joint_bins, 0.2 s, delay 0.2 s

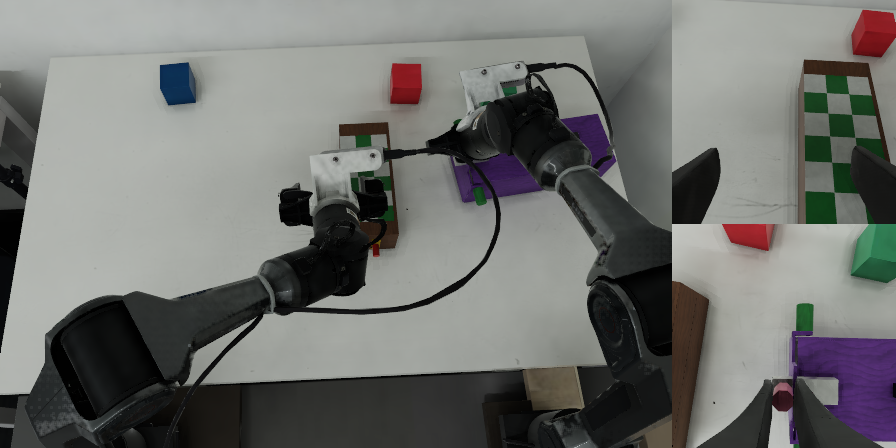R joints 13 103 -74 -2 43 6, 412 -203 113, 37 3 -93, 14 -99 2, 13. L joints -59 111 -73 58 48 -101, 347 -2 117, 73 4 -69, 6 -100 1, 87. Camera 0 -1 853, 37 -1 -93, -3 -100 0

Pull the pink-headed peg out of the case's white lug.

128 126 124 128 135 127 0 128 128 128 128 128 128 254
